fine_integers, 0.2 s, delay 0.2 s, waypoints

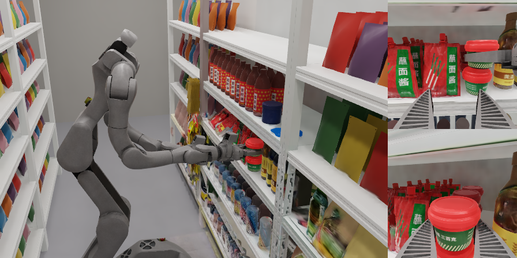R 628 53 119, 86 49 -17, 49 -87 -2, 83. L 516 122 59, 98 9 -16, 9 -100 -1, 93. Base. Camera 152 -1653 864, 9 93 -34, 100 -10 0
62815,5261,11940,-21020,-5371,-17702,8265,51573,12213,5905,-23447,-938,-19974,9269,0,0,0

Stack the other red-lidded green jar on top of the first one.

63054,5639,11540,-20883,-5462,-17740,5969,51505,12137,5884,-23358,-941,-20085,9387,-17,45,-6
